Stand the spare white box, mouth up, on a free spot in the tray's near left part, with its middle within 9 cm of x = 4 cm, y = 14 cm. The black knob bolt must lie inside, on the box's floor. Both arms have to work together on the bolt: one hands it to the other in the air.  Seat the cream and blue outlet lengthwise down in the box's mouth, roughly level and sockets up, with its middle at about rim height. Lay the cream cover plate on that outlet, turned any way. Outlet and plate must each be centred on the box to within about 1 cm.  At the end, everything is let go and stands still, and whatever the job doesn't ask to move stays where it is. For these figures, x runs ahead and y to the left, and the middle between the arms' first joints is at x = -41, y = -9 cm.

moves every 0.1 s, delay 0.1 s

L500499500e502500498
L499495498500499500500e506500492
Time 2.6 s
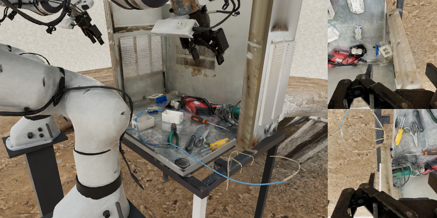C522 R536535419539587532434502576088e411493334 L416535553538586533435500576088e309496446

L499489496501498501500e513500483
L498484493502497502500e522501473
L501482490502496503500e530502466
L504484486501496503500e537503463
L510486483501497504500e544504462
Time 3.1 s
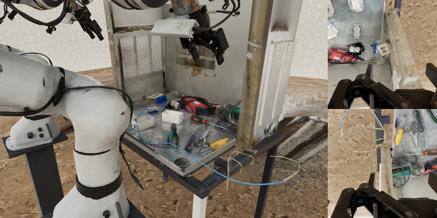C522 R536535419539587532434502576088e411493334 L417528550534587536431497572088e318496437

L516490481501498504500e551507462
L523497480500498505500e558508464
L530506480498499506500e564510469
L535516481497500507500e568511475
L539525484496500507500e569513481
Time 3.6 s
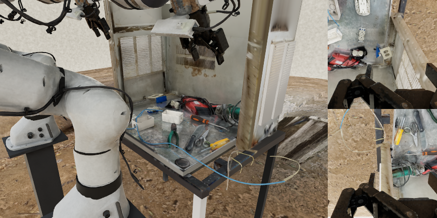C522 R536535419539587532434502576088e411493334 L429527540525590536430491570088e346499421

L541534487494501507500e569516487
L541541490492502507500e568516494
L538545494491502506500e564516500
L535548496491502506500e557516504
L530548497491502505500e549516507
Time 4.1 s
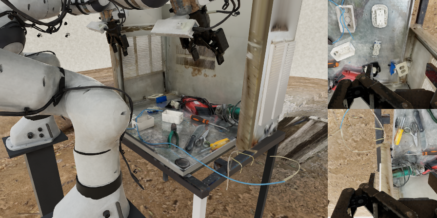C522 R536535419539587532434502576088e411493334 L449548535514597522432493573088e378506418

L525544498491501504500e541514509
L519537499492501502500e533512508
L514527499494501501500e523509507
L508515499e512506503
L503504499e504503501
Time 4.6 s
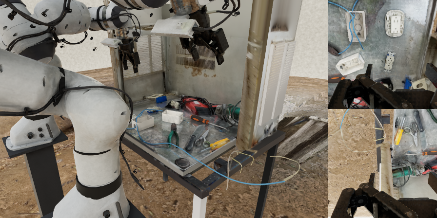C522 R536535419539587532434502576088e411493334 L459568534509599508434500575088e396511423

hold
hold
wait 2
R501514504498500502495 L510507498500506501500
R503529508497500504495 L521513496500512502500
R504532510497500504495 L524514497500511501500
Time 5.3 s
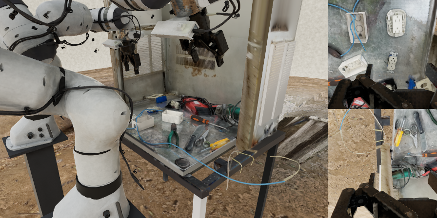C522 R536538420537588530434502575085e412492335 L462570533509599508439499579088e397512423

R504529510497500504494 L523512500499510501500
R502529509497500505494 L522512499499512501500
R503528510497500504500 L522512498500511501500
R504529510497500504495 L522513499500511501500
R502531510496500505495 L522514498500513501500
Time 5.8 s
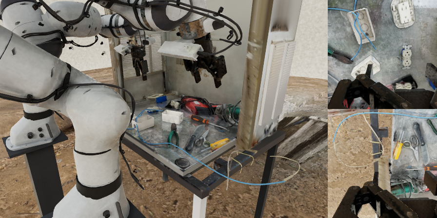C522 R538556425529593524434501575076e422481342 L474578531508600505459498591088e402510428

R503529509497500504500 L522512499499511501500
R504528510498500504495 L522511499499510501500
R503530509497500504495 L523512497499512501500
R502529510497500504500 L522512497500511501500
R504529511497500504495 L521513498500511501500
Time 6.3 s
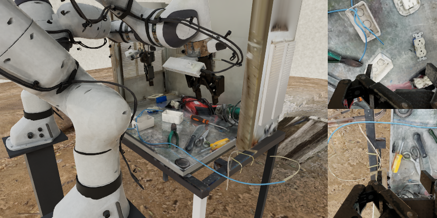C522 R538571428522596518434501575067e433474349 L484584530506600503478499598088e407509433

R503529510497500505495 L522513498500512501500
R504528509497500504500 L522512498500511501500
R504529510497500504494 L523512498500511501500
R503530510497500504494 L523512498499512501500
R503528509497500504500 L522512498499511501500
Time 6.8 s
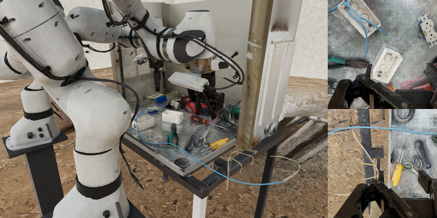C522 R540588433513598511434500575056e449468362 L496591528504600502502498600088e413511438

R504529510497500504500 L522513499499511501500
R503530509497500504500 L523514497500512501500
R503529509497501504500 L522514497500511501500
R503530508497501504492 L522517498500511501500
R503528507497500504492 L521519498500512501500
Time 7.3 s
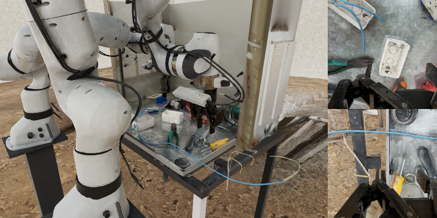C522 R541602437507600506434500575055e463467374 L505598527502600501522499598088e419514443

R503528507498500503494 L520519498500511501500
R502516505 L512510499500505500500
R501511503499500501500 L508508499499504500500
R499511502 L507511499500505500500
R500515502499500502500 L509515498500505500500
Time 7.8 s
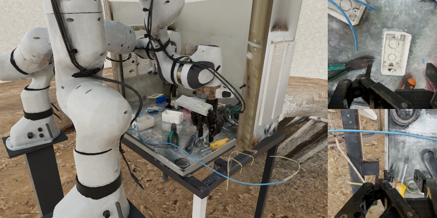C522 R541613439502600502434500575048e474469383 L512606526500600500536500593088e424518447

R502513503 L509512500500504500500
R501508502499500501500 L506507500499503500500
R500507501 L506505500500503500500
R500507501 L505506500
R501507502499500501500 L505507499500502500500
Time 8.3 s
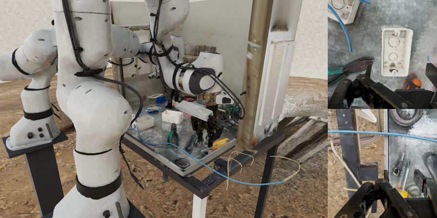C522 R542617439501600501434500575048e478470386 L514610526499600500541500591088e426520449

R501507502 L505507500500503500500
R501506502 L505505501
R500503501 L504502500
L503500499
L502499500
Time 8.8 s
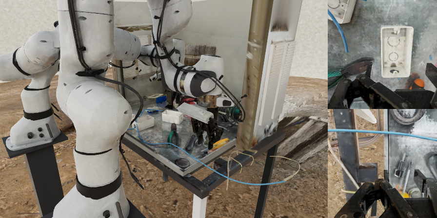C522 R542620440500600500434500575048e480471388 L515613526499600500544500590088e427522449

hold
R501505503499507499485 L501509501
R503509505498514499485 L500518501
R504513508498515499475 L500522502
R505513508498515499486 L501518501
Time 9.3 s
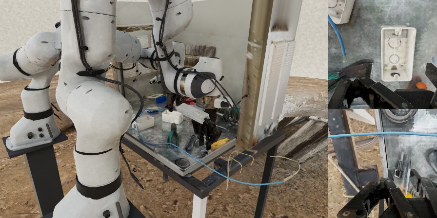C522 R542622441501600499445501584034e482472390 L515618526499600500544500590088e427524449

R504513504499509499486 L502511500
R502513501499503499495 L502509500
R502512499 L502508500
R501507500 L502504500
R501505501 L501503500
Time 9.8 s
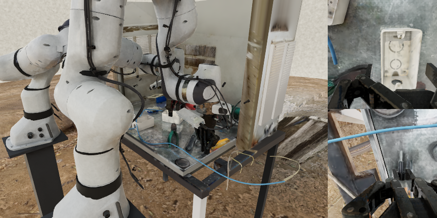C522 R543629443502600497455503589019e487475395 L515623526499600500544500590088e428527449

R501506500 L501503501
R501508499 L501505501
R501509499 L501506501
R502507499 L502505500
R502504499 L502503500
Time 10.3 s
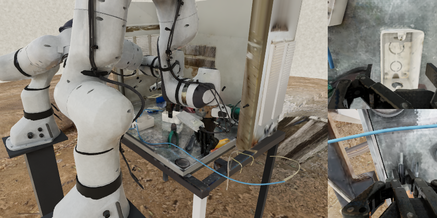C522 R543632443502600497455503589019e488477397 L515625526499600500544500590088e428528449

R502502499
R502502499
R502502499
R502502499
R502502499
R502502499
R502502499
R502502499
R502502499
R502502499
R502502499
R502502499
R502502499500500500481 L500500500500500500460
R502502499500500500481 L500500500500500500460
R501502499500500500483 L500500500500500500460
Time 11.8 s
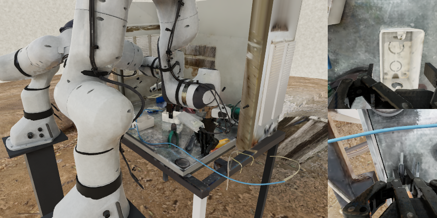C522 R543632443502600497455503589012e489477398 L515626526499600500544500590079e429528450

R499502499500500501493 L500500500500500500460
R499502499 L500500500500500500460
R499502499 L500500500500500500460
R499502499 L500500500500500500460
R499502499 L500500500500500500460
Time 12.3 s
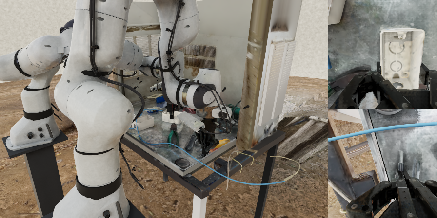C522 R544632443502600497455503589004e488476396 L515626526499600500544500590060e428527450

R499502499
R499502499
R499502499
R499502499
R497483501 L498478503500499500490
R496464503 L496455506500497500490
R492453509 L487456511499492500490
R487459511 L481476514499487501490
R487477510501500501496 L482498515501489501490
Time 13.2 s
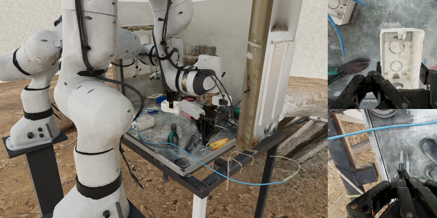C522 R542619445502600497455503589004e481472391 L513612530500600499536501593060e427521450

R486480515505499503496 L486498513501489500490
R483477520509499506496 L485494514500486500490
R483480519508499506496 L484496513500488500490
R483485519509498506496 L484496514500487500490
R482488524512497507496 L481496517500483500490
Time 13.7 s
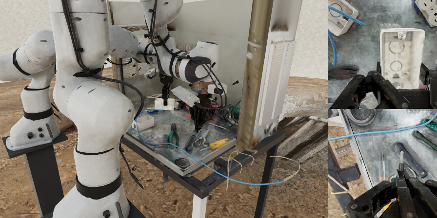C522 R535609453495600507454491588004e474469386 L504611538499600500514500599060e426520450

R479486529515497509496 L476496521500482500490
R479485527514497509496 L477496519500482500490
R479486526514496509496 L478496517500482500490
R479486527514497509496 L477497517500482500490
R480485527514497509496 L476498517500482500490
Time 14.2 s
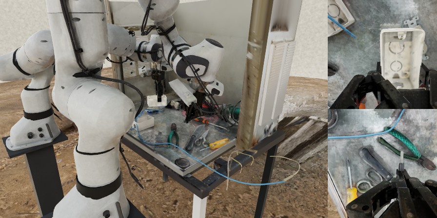C522 R525604466479593529453464581004e472469386 L492609548500600500479500598060e426520451

R481485527514497508496 L476499516500482500490
R481486527514497508496 L476499514500482500490
R480487527514497509496 L476500513500482500490
R480487527515497509496 L476500512500483500490
R482486527515497508496 L476500512500483500490
